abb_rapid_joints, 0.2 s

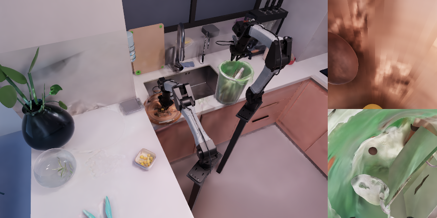R joints -30 81 78 -76 0 18, 236 -387 196, 17 -10 -98, -74 -67 -6, 29. L joints -27 165 133 -52 0 75, 481 2 -121, 10 -5 -99, -97 21 -11, 28. Camera -139 727 969, 43 -49 -76, -75 -66 0
T_ROB_R: MoveAbsJ [-30.2,80.8,77.7,-75.7,0.0,17.9], vmax, fine, tool0;
T_ROB_R: g_MoveTo 29.1;
T_ROB_L: MoveAbsJ [-27.5,164.5,133.3,-52.4,-0.2,74.9], vmax, fine, tool0;
T_ROB_L: g_MoveTo 28.5;

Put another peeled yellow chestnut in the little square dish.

T_ROB_R: g_MoveTo 28.8;
T_ROB_L: MoveAbsJ [-27.5,164.9,133.8,-51.8,-0.2,74.9], vmax, fine, tool0;
T_ROB_L: g_MoveTo 27.6;
